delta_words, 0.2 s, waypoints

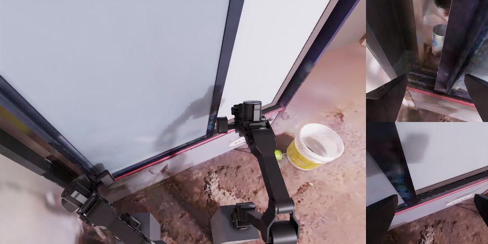R 212 657 465, -7 66 75, 100 1 8, 86. L -402 791 247, -52 57 64, 77 0 63, 66. Camera 932, -1 82 57, 100 1 0

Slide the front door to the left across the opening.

R right 0 tipaway 0 L right 3 up 2 near 3 tipnear 1 close 1
